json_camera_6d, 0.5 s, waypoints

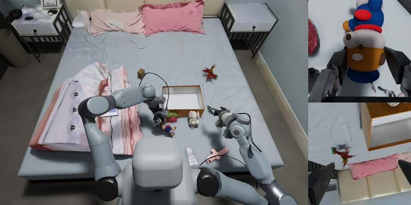R 388 27 1085, -10 -36 93, -99 -9 -14, 90. L 58 161 1160, 33 77 55, -35 64 -68, 48. Camera 1153, -2 -53 -85
{"right": {"position": [0.388, 0.027, 1.085], "rotation": [-0.130, 0.928, 0.349, -0.987, -0.087, -0.136], "gripper": 0.090}, "left": {"position": [0.058, 0.161, 1.160], "rotation": [0.875, -0.032, -0.484, -0.355, 0.638, -0.684], "gripper": 0.048}}

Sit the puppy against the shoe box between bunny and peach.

{"right": {"position": [0.388, 0.027, 1.085], "rotation": [-0.129, 0.928, 0.349, -0.987, -0.086, -0.135], "gripper": 0.090}, "left": {"position": [0.102, 0.144, 1.153], "rotation": [0.679, 0.461, -0.572, -0.692, 0.663, -0.287], "gripper": 0.004}}
